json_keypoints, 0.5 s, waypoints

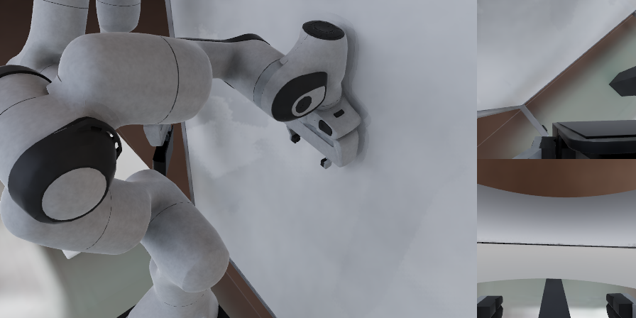R 337 -257 496, 4 -1 -100, -3 -100 1, 78. L 289 280 164, 9 -18 -98, -71 -70 6, 4. Camera -191 -673 1172, 43 53 -73, 78 -63 0
{"right": {"points": [331.7, -255.4, 616.3, 338.2, -207.6, 496.0, 335.1, -305.6, 496.9]}, "left": {"points": [278.0, 300.7, 282.0, 280.8, 271.3, 165.1, 297.5, 287.8, 163.7]}}

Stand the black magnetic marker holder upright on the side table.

{"left": {"points": [222.5, 378.1, 230.1, 220.7, 339.5, 116.1, 239.1, 347.4, 114.9]}}
